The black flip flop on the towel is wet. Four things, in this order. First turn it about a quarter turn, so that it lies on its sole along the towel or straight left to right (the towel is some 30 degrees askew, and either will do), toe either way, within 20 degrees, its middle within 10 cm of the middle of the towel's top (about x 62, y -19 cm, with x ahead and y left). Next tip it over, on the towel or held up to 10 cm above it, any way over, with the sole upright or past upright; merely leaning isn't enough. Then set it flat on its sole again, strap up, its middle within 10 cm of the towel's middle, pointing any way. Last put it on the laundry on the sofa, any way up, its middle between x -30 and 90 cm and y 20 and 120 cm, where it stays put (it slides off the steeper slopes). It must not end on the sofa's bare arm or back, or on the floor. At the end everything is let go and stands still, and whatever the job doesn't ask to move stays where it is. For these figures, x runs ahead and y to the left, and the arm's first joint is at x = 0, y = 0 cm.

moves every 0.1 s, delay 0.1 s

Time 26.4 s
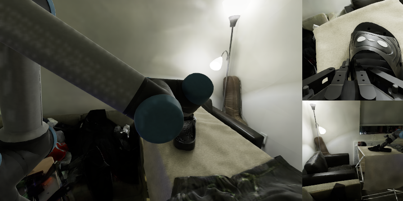C519 R523569384494567574597521489006

R500501500500500499520
R500501500500500500520
R500500500500500500520
R500500500500500500512
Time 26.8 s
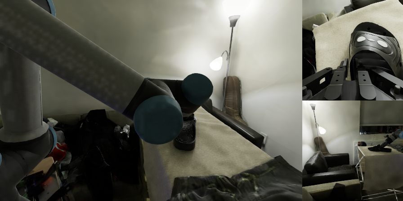C519 R523570384494567574597520489020

hold
hold
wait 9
R500500500500500500475
R500500500500500500475
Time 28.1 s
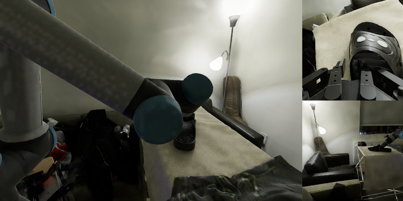C519 R523570384494567574597520489026

R500500500500500500475
hold
R500500500500500500485
R500500500500500500493
